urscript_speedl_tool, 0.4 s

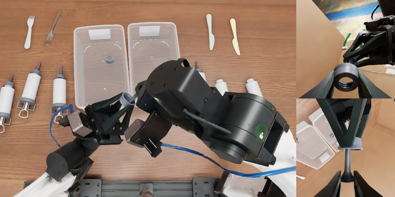R 11 484 182, -48 71 52, -75 -64 18, 19. L -28 518 165, 61 -64 47, 43 -23 -87, 32. Camera 892, 4 95 32, 100 -4 0

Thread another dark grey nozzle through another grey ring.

speedl(in_tool([0.022, 0.000, 0.015, -0.01, 0.01, 0.00]), a=5) # right
rq_move(223) # right
speedl(in_tool([0.000, 0.000, 0.000, 0.00, 0.00, 0.00]), a=5) # left
rq_move(189) # left
